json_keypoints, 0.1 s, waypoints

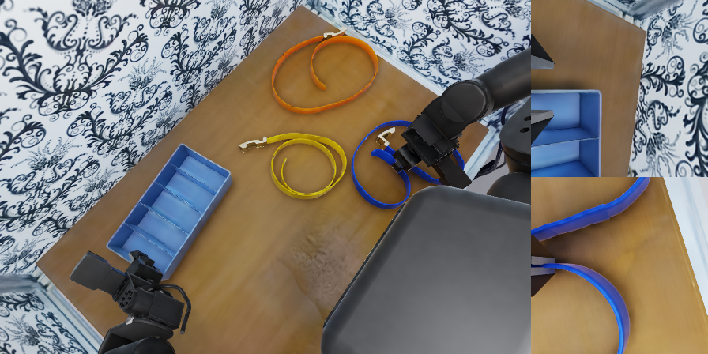R 77 -394 25, -3 1 -100, 29 96 0, 3. L 413 240 117, 63 10 -77, 16 -99 0, 41. Camera 176 51 840, 19 -22 -96, -76 -65 0
{"right": {"points": [81.3, -395.1, 144.7, 73.9, -405.3, 24.8, 80.6, -383.5, 24.7]}, "left": {"points": [337.2, 228.1, 209.5, 418.1, 210.4, 117.4, 408.5, 270.3, 117.5]}}

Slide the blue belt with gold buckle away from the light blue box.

{"right": {"points": [84.9, -396.1, 158.4, 77.3, -412.7, 38.4, 87.8, -378.3, 38.4]}, "left": {"points": [337.7, 228.4, 209.9, 418.6, 210.6, 118.0, 409.2, 269.9, 117.9]}}
